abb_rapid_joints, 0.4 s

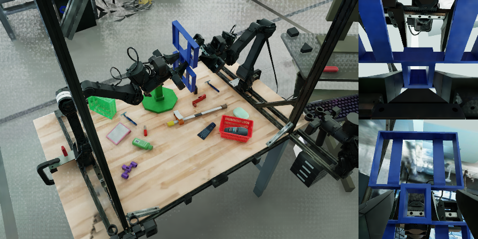R joints 5 71 39 62 -4 -13, -43 -84 419, -15 85 51, 97 2 24, 65. L joints -6 93 60 57 -1 13, -55 -21 419, -9 -89 44, 98 0 20, 42. Camera -791 462 1036, 57 -36 -74, -53 -85 0
T_ROB_R: MoveAbsJ [5.2,70.8,38.5,62.5,-4.5,-13.4], vmax, fine, tool0;
T_ROB_R: g_MoveTo 65.2;
T_ROB_L: MoveAbsJ [-6.4,92.5,60.4,57.3,-1.1,13.3], vmax, fine, tool0;
T_ROB_L: g_MoveTo 41.9;

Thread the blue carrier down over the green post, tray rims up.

T_ROB_R: MoveAbsJ [5.2,70.8,38.6,62.4,-4.5,-13.4], vmax, fine, tool0;
T_ROB_R: g_MoveTo 64.4;
T_ROB_L: MoveAbsJ [-4.9,94.5,62.9,60.0,1.4,13.3], vmax, fine, tool0;
T_ROB_L: g_MoveTo 0.0;
